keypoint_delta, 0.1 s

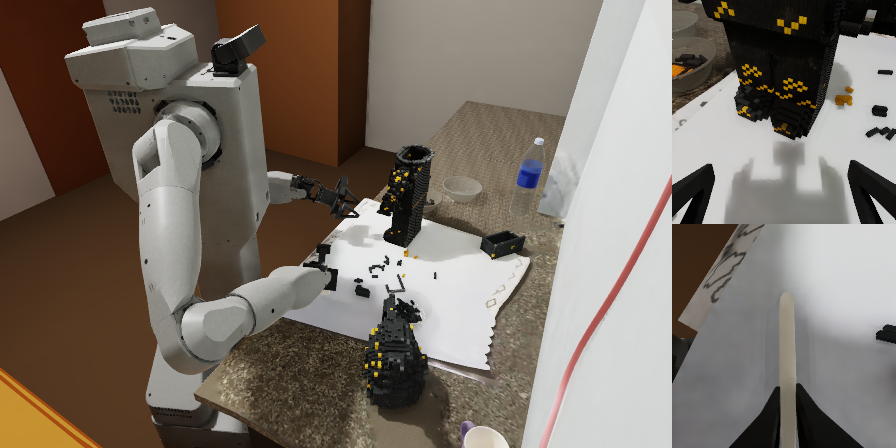R -38 912 1019, 10 69 71, 99 2 -16, 10. L 76 843 1334, 92 38 -6, -7 2 -100, 89. Camera 964, 0 56 83, 100 0 0

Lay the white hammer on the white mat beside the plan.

R494499469513501497492500500 L500500500
